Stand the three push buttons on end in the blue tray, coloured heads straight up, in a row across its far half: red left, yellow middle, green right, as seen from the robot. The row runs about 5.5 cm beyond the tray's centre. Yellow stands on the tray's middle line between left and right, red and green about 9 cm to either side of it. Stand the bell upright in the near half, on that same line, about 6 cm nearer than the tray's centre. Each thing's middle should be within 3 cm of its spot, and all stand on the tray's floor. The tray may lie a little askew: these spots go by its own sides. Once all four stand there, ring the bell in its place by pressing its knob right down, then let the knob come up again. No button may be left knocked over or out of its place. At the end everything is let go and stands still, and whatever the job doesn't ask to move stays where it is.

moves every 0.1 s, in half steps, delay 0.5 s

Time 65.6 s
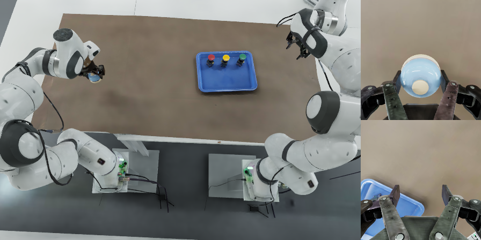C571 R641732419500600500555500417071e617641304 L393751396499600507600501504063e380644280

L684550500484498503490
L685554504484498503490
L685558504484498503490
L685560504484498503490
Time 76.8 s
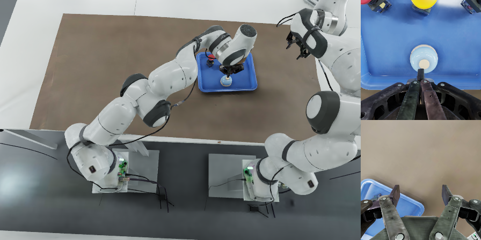C571 R641732419500600500555500417071e617641304 L563758405499600501600501503006e465687335

L388482479498504500520
L419492481500504498509
L441496486
L463496490
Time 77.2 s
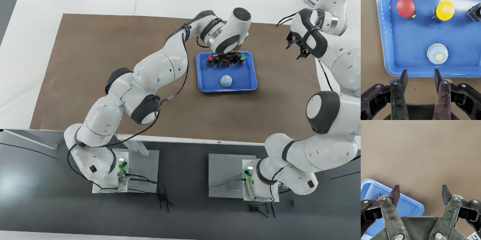C571 R641732419500600500555500417071e617641304 L550740406499600501600501504053e456672332

L476496494
L486494497
L490494501
L490492503
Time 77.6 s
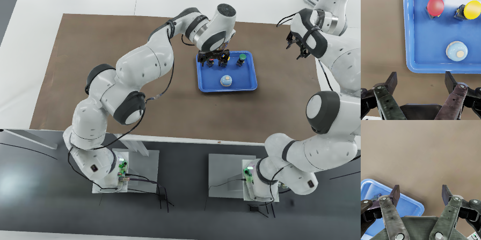C571 R641732419500600500555500417071e617641304 L536737405498600500600502504079e446660328

L492490503
L490490501
L492492499
L496496498
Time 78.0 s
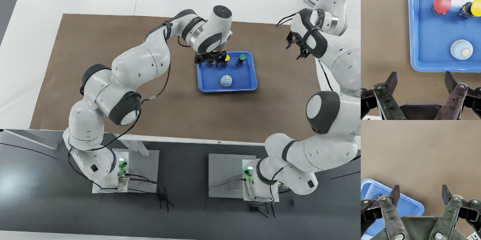C571 R641732419500600500555500417071e617641304 L533738403498600500600502504079e443657326

hold
L504502498
L504504500
L506502500
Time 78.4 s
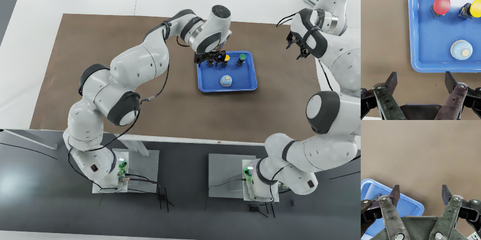C571 R641732419500600500555500417071e617641304 L533737404499600501600501503079e442656325

L506502500
L506502500
L506502500
L504502500
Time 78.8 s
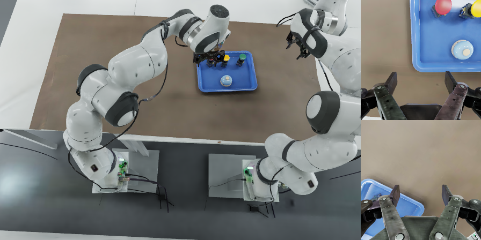C571 R641732419500600500555500417071e617641304 L532737404500600501600500503079e441655325

L504502502
L504502502
L504502502
L504502502
L504502502
L504502502
L504502500
L504500500
L504500500
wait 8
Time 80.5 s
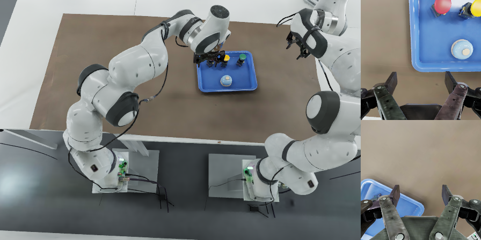C571 R641732419500600500555500417071e617641304 L532737403500600501600500503079e442656325

hold
hold
hold
hold
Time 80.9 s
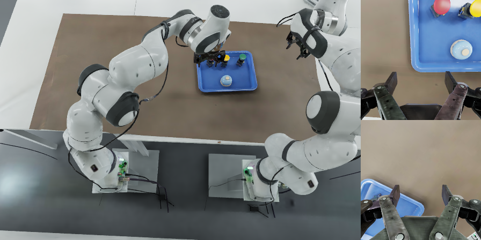C571 R641732419500600500555500417071e617641304 L532737404500600501600500503079e442656325

hold
hold
hold
hold
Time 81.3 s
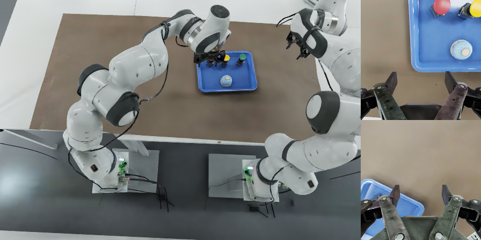C571 R641732419500600500555500417071e617641304 L532737404500600501600500503079e442656325

hold
hold
hold
hold
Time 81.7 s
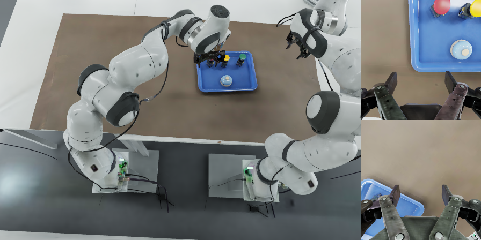C571 R641732419500600500555500417071e617641304 L532737404500600501600500503079e442656325

done
